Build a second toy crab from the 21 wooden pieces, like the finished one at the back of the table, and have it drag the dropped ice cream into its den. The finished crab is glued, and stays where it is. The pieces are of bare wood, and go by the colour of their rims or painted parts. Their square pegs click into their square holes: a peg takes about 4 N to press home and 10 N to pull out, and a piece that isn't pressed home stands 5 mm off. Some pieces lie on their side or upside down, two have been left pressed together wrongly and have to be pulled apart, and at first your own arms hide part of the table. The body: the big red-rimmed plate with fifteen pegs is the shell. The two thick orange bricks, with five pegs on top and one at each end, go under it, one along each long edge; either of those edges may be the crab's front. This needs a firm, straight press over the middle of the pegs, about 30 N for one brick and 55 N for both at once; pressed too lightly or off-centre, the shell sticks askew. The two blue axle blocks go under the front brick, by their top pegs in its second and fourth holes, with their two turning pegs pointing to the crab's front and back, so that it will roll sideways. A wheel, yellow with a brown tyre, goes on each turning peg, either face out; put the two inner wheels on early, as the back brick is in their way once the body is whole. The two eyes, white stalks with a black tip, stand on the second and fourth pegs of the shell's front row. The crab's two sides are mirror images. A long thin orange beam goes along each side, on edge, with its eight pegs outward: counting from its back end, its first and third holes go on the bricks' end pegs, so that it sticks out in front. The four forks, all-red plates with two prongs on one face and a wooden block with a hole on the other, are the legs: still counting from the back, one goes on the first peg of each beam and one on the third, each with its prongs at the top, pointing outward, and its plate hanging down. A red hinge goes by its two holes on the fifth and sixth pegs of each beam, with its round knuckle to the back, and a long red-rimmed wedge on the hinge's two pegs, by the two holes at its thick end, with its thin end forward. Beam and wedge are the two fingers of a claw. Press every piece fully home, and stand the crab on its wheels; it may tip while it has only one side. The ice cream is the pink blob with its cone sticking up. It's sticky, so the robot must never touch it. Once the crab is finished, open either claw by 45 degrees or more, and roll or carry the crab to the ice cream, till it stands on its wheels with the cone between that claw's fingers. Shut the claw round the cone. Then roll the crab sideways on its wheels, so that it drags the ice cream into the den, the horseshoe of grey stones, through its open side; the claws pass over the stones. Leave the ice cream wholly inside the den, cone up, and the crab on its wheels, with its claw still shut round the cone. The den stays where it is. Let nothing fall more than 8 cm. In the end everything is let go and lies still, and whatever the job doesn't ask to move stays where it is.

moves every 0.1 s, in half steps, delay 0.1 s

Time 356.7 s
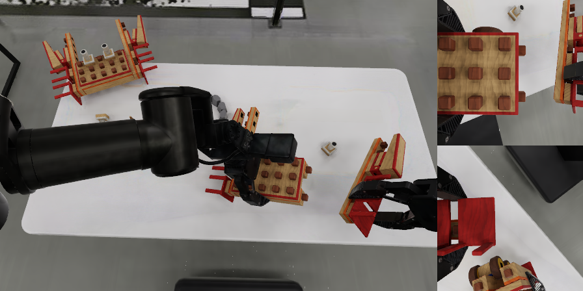C567 R577644277451586516435452559066e651561202 L535656292558580484473501404095e429570265

R509474509513488506490 L550496486496500487490
R507468507515486508490 L564494486494500483490
R511464511517484510490 L577492477492502481490
R507472509511488507490 L552496484496500487490
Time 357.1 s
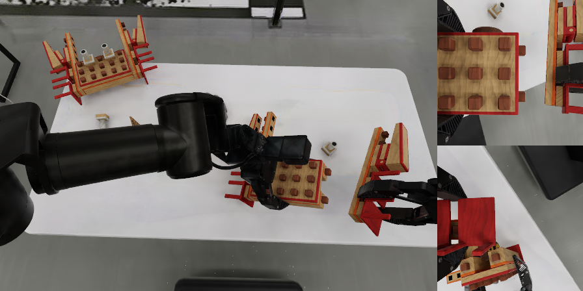C567 R578639277445581518432444547066e651563199 L547655289566573482473501404095e433575267

R509472511511488505490 L546496488496500487490
R505468509515486508490 L548494488496500487490
R509470509515486508490 L546494486496500487490
R507476507511488505490 L538494489495500489490
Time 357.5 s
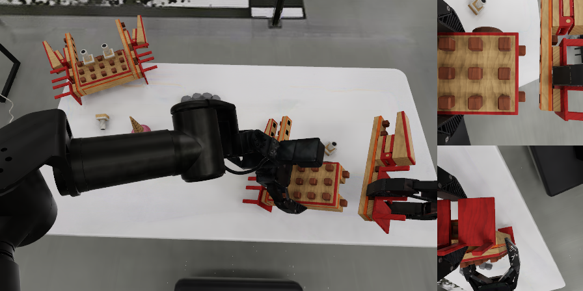C567 R580634278439577519431436535066e651563200 L556655287572567480473501404095e438579267

R501476510515484508490 L521498493497500494490
R492476513519480510490 L509498495
R497484510511486505490 L502496498
R495498505504496500490 L502496498
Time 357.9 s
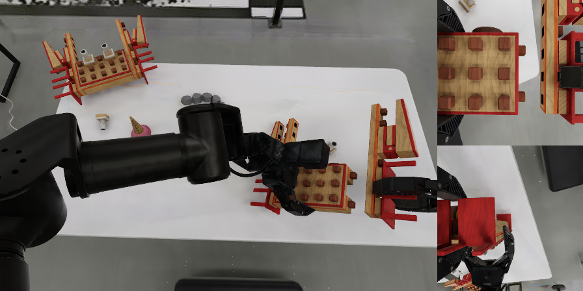C567 R579630280432571519432430521066e651561202 L560655286574564479473500404095e440581267

R491506505 L502496496
R486508502 L502496496
R486508502 L502496496
R488508500
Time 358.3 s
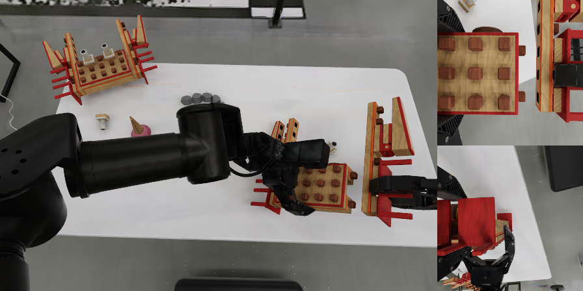C567 R578631281432571519432429519066e651560203 L560654286574564479473500404095e440581267

R494504499
hold
hold
hold
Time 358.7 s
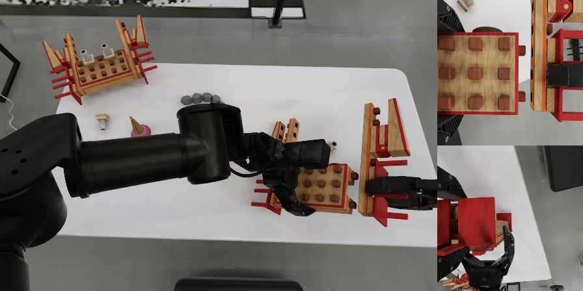C567 R577632281432571519432430519066e651559204 L560654286574564479473500404095e440581267

hold
R496502501500500502490
R494506501500500504490
R496510501
R496510501
R496506501
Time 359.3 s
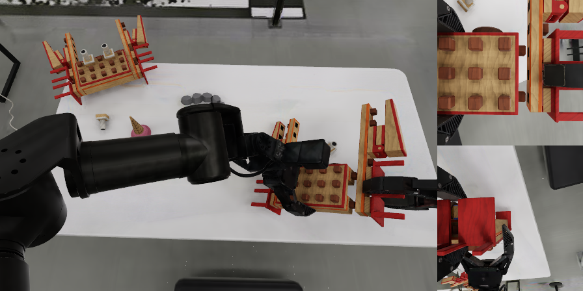C567 R576633281431570519433428519065e651559205 L560654286574564479473500404095e440581267

R494506501
R494506501
R494506499
R494508499
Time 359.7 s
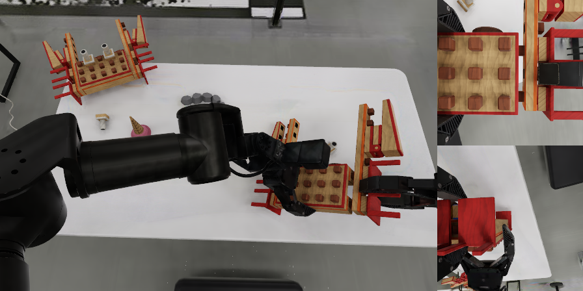C567 R575634282431570519433428519065e651558206 L560654286574564479473500404095e440581267

R492508501
R494506499
R498504498
R499502496
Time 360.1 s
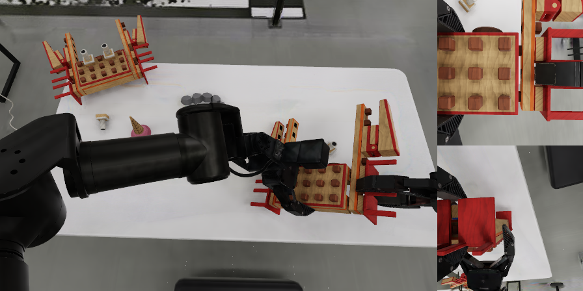C567 R574635282431570520433428519065e651558207 L560654286574564479473500404095e440581267

R499502496
R499502496
R498502498
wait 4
R498504498 L504496499
R496506498 L508492499
R495508495 L510488497500502498490
R495506493 L510486497
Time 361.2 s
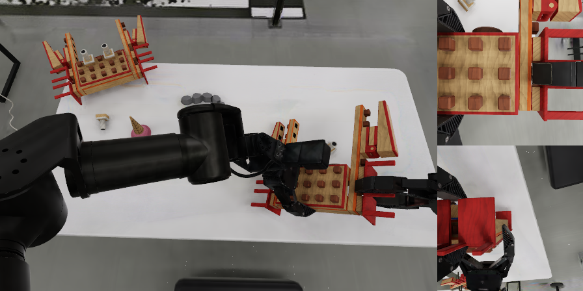C567 R574636282431570519433428520066e651558207 L560654285574564479473500404095e440581267

R495502493 L512482498502502496490
R497502494 L517478496503502494490
R498498498 L516478498503502494490
R498494502 L515478496501502494490
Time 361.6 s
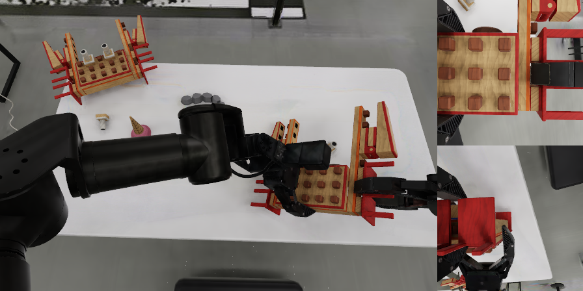C567 R574636282431570520433429519066e651558207 L560655285573565479472500404095e440581267

R498494502 L512482498
R498496502 L506486501500502496490
R498496502 L506488501
L502494500500500498490
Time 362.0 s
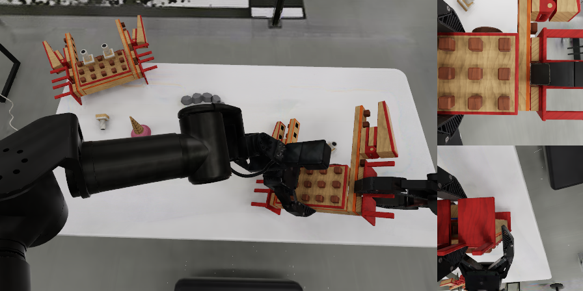C567 R574636282431570519433429519066e651558208 L560654285574564479472500404095e440581267

L498498502
L498500502500498500490
hold
hold
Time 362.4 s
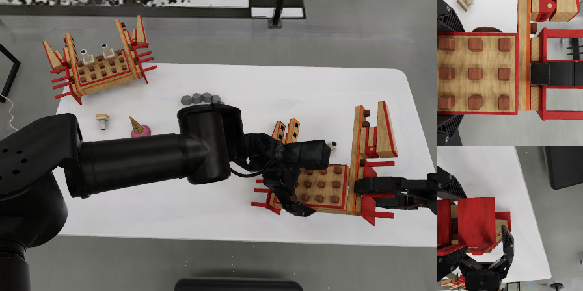C567 R574636282431570519433429519066e651557208 L560654285574564479472500404095e440581267

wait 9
L498500504
L498500504
R498498502500500500517 L474512511506504513490
R498498502500500500517 L451524518511508528490
R502498502500502500515 L430538526515512538490
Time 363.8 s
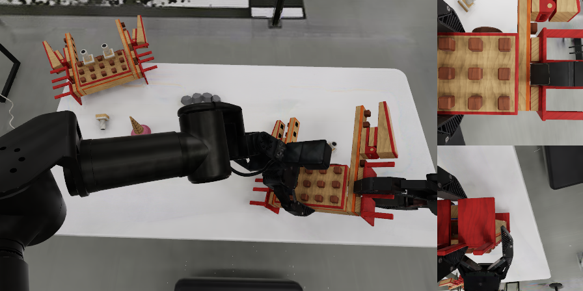C567 R573636281431570519433429520071e651558208 L558655286570568479470501404095e440579268

R503498504502502500507 L426540525515512538490
R522478499 L433534524516510534490
R543458491 L436534524514510532490
R543456497 L447528518509508525490
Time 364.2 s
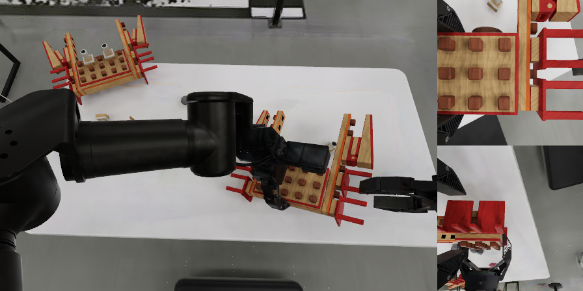C567 R576633280431570518433429520081e651559205 L546661290551584482462503408095e443571271

R543456497 L447528522511506526490
R547452492 L438530527512506530490
R543456495 L447526522511506528490
R522476501 L447524522511506526490
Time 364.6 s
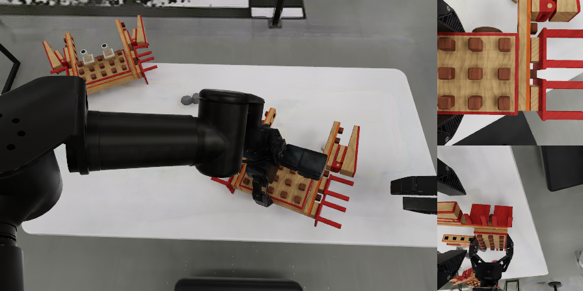C567 R585624278431570519433428520081e651563199 L537666293535593485456502410095e446567273

R508494503 L445524523511506526490
L447524524509504523490
L461518519508502517490
L465518520506500515490
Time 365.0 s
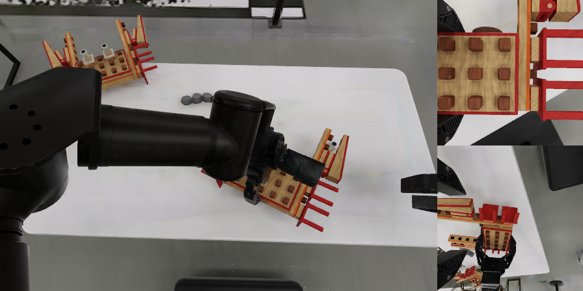C567 R586622278431569520433428519081e651563198 L530669295521597489450501413095e450564274

L468518516506500513490
L470518516506500513490
L472514517505500511490
L474512517505500511490
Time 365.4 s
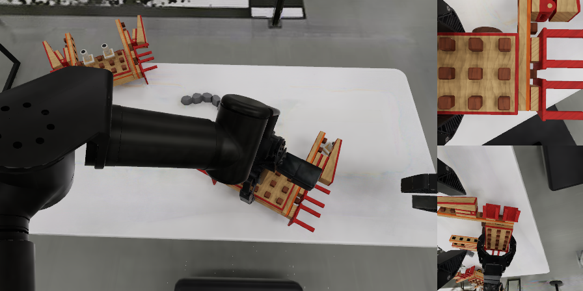C567 R586622278431569520433428519081e651563198 L527672296515599491449500414095e452564274

L471514519505500511490
L472514517505500511490
L476512515505498507490
L480506514503496504490
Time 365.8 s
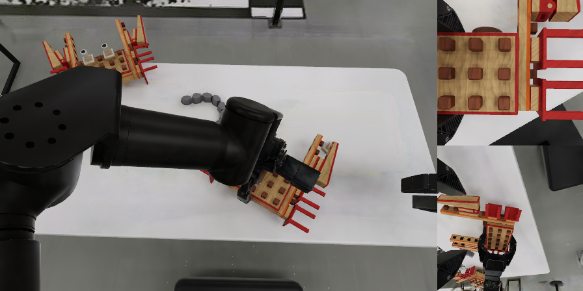C567 R586622278431570520433428519081e651563198 L525674297511599493447499415095e454563274

L482504512
L482504512
L482504512
L482504512
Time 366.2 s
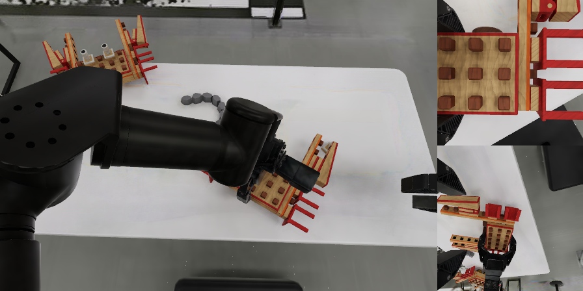C567 R586622278431570520433428519081e651564198 L525674297510599493447500415095e454563274

L487504510
L491502505
L496502503
hold
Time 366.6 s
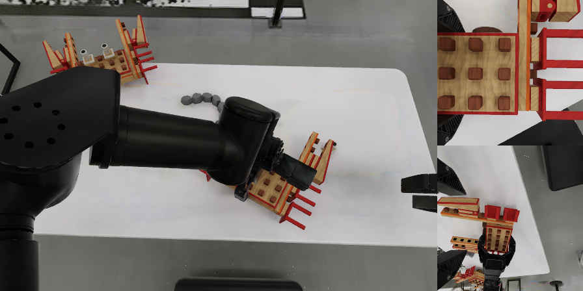C567 R586622278431570520433428519081e651564198 L523674298509599494448500414095e453563274

hold
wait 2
L500506498
L500512498500502502490
L500512498
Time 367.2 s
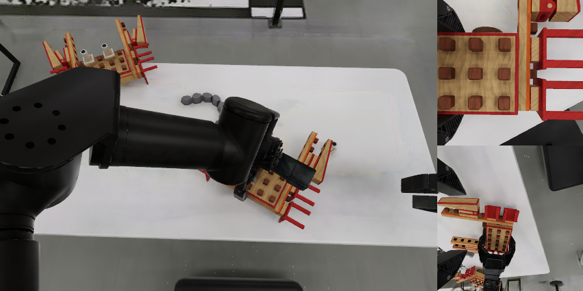C567 R586622278431570520433428519081e651564198 L522675298509599494448500414095e454564274

L502510498
L500512500
L502508498
L502504498e496512498
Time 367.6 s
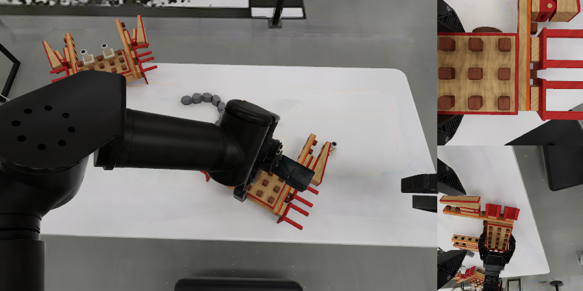C567 R586622278431570520433428519081e651564198 L522677298508599494448499415095e454565274

Le496510498
hold
hold
hold
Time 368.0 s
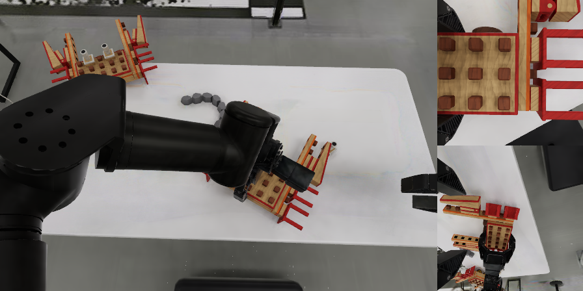C567 R586622278431570520433428519081e651563198 L523678298508600494448499415095e454566274

hold
R499520522493508491500 L500500498500500500514
R498540546486516482500 L500500500500500500509
R492530529490510487500 L500500500500500500508
R495532528490510487493 L498502500500500500505
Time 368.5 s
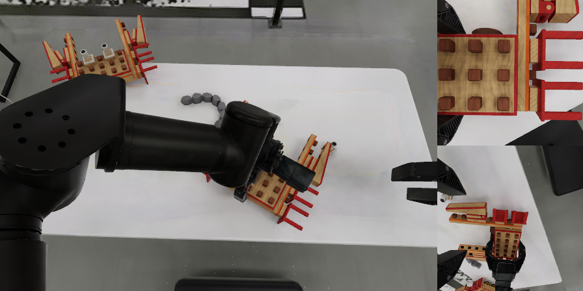C567 R587627284438576521430435528081e651560203 L523677298508599494448500415101e454566274

R497542544486516482493
R493538539488514484494
R494542535488514484493 L496486500
R497548544484518480495 L496470500e484494498
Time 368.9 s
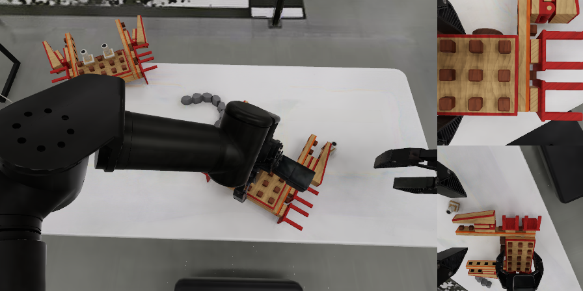C567 R587634293449583521427445540075e649554212 L523677298508599494448500415103e454566274

R493540537486514482500 L498468504e486494498
R495540538488512484494e476486563 L502468500
R498548546486516480495e469490573 L498464500
R493538541488514484500 L500466504
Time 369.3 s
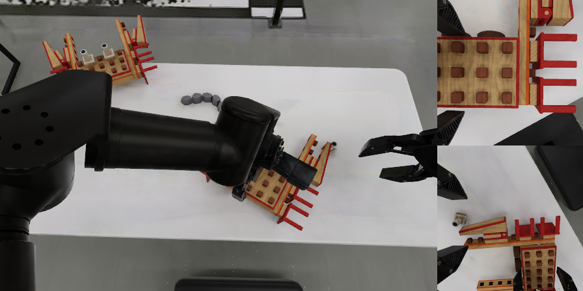C567 R587643301463591518426460554069e645549226 L522671298508599494448499415103e451564274

R491538539488514484494 L502482502
R498544550486518480495 L500494500
R493538541490514483500
R493538541490514485494
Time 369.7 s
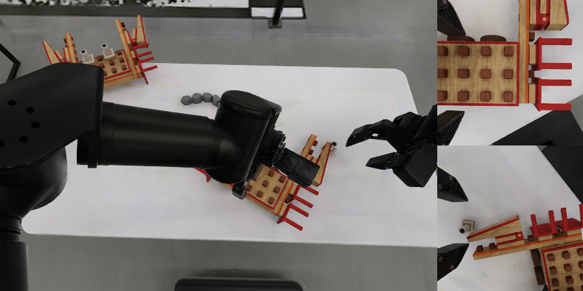C567 R586651311477596513429474565064e636547240 L522668299508599494448500415103e450562274

R496546548486518482495
R492538545488514484500
R493538539490514485495
R497538538490514485500
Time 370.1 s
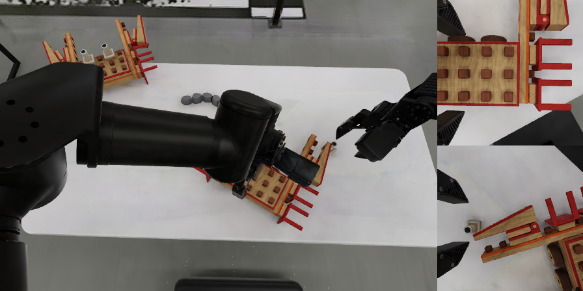C567 R586659319490599506434488574059e625549253 L522668299508599494448500415103e450562274

R492536533492512487500 Le496512498
R494528530493510491500 Le496512498
R494526515497506496500 L500504496
R495524507
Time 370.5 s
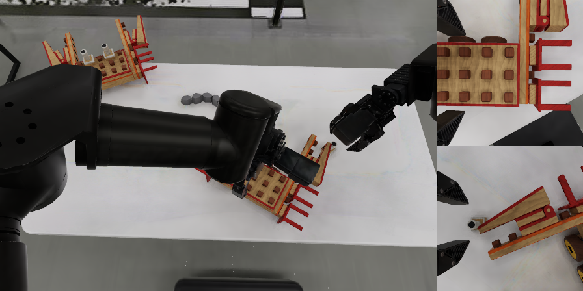C567 R586665325499600501440498580056e616554261 L522668299508599494448500415103e450563274

R496522501e496524503
R496518501e496522503
R494518501498500500500
R496516501
